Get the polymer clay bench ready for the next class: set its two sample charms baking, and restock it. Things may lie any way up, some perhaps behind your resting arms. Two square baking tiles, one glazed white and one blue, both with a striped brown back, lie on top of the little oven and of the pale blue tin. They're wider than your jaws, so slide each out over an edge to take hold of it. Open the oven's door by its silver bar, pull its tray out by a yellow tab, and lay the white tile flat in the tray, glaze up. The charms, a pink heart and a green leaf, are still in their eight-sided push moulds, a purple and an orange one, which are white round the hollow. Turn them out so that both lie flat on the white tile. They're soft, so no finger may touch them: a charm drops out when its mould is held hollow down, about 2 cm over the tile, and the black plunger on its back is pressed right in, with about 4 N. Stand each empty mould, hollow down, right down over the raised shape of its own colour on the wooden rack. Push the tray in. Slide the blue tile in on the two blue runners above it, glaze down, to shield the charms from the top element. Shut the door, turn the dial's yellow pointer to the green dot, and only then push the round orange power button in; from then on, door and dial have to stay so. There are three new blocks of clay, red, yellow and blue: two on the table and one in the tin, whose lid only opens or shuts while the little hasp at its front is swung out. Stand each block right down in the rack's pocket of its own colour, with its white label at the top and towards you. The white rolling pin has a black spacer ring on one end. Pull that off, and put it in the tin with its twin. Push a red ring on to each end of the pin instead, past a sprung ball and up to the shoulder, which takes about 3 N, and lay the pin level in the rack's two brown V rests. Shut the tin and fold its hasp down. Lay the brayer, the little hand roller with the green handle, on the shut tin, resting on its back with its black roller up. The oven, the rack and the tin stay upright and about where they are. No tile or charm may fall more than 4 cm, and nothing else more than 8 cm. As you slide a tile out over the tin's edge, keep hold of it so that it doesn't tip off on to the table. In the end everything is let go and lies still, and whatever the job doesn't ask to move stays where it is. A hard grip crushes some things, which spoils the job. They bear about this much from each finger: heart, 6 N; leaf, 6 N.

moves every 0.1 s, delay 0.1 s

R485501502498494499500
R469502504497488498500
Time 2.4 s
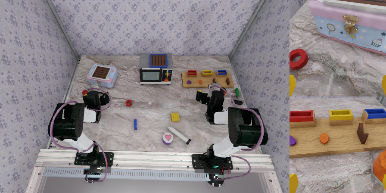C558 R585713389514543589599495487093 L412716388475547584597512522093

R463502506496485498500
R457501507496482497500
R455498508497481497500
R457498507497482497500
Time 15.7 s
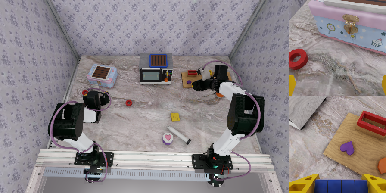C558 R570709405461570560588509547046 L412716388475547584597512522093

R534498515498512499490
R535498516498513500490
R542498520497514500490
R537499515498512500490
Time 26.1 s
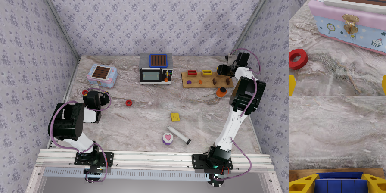C558 R619717435495573568600507500048 L412716388475547584597512522093

R495502500502498498517
R495502500502497499512
R496491493503498498508
R498480486504499498500
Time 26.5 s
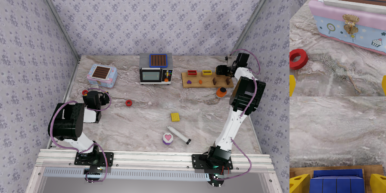C558 R619719434496574567600507499065 L412716388475547584597512522093

R499462479507499497500
R503443479510500496500
R502451487510499496500
R501468496508498497500
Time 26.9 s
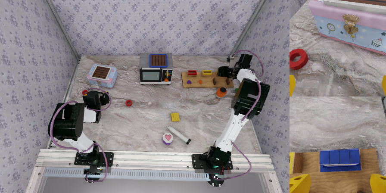C558 R619705426499571571600505497065 L412716388475547584597512522093

R498492500504498498500
R497505501501497499500
R497504502502497499500
R498502503502497499500
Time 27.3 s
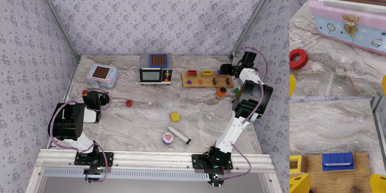C558 R619705426499571571600504497065 L412716388475547584597512522093

R498501503502498499500
R498499504503498500500
R498499504
R498499503
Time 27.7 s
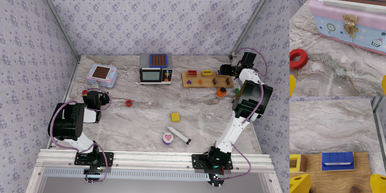C558 R619705426499570572600503498065 L412716388475547584597512522093

R498499502
hold
hold
hold
